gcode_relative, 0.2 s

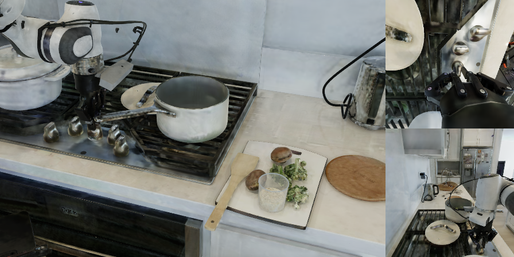R 423 329 46, 0 -1 -100, -68 -73 1, 22. Camera 198 -799 724, 36 77 -53, 90 -43 0

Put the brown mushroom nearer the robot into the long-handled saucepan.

G91 G1 X0.1 Y0.0 Z0.5 A0.0 B-0.3 C0.2 S36.1
